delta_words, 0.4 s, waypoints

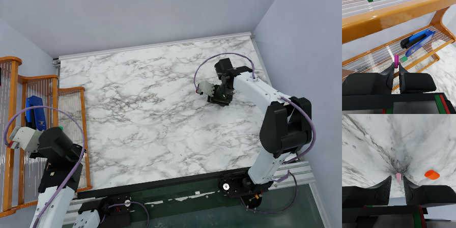R 256 746 273, -3 100 0, 20 1 98, 37. L -461 579 59, -92 25 29, 30 1 95, 11. Camera 766, 0 96 27, 100 0 0

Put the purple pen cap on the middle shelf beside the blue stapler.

R left 3 down 8 away 4 tipaway 0 open 1 L down 7 near 3 tipnear 1 close 11
